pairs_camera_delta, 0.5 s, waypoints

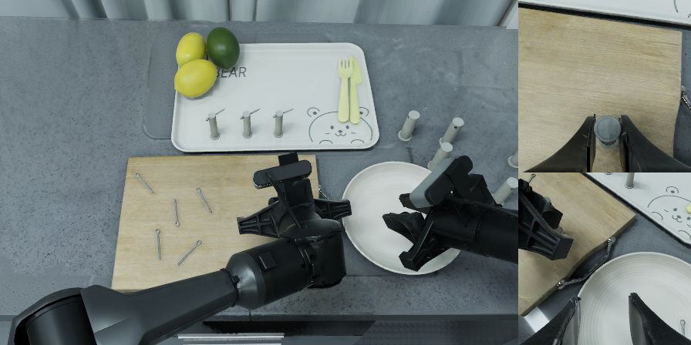R 190 53 632, -53 -9 84, 68 -64 36, 31. L 40 50 715, -10 -15 98, 98 -18 7, 12. Camera 705, -1 -51 -86

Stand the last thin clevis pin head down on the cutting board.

R: position x=+0 y=+0 z=+0 grip=+1 | L: position x=-2 y=-1 z=+4 rotation rx=+0.9 ry=-0.7 rz=+0.7 grip=-12
